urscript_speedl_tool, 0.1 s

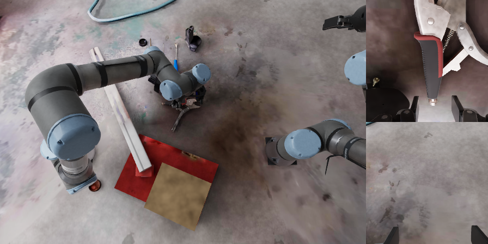R 530 629 519, -2 88 48, 100 2 1, 88. L -63 999 392, -42 91 1, 3 2 -100, 45. Camera 1060, -1 96 27, 100 1 0

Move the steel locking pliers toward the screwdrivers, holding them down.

speedl(in_tool([0.000, 0.000, 0.000, 0.00, 0.00, 0.00]), a=5) # right
rq_move(0) # right
speedl(in_tool([0.000, -0.001, 0.039, 0.00, 0.00, 0.00]), a=5) # left
rq_move(123) # left
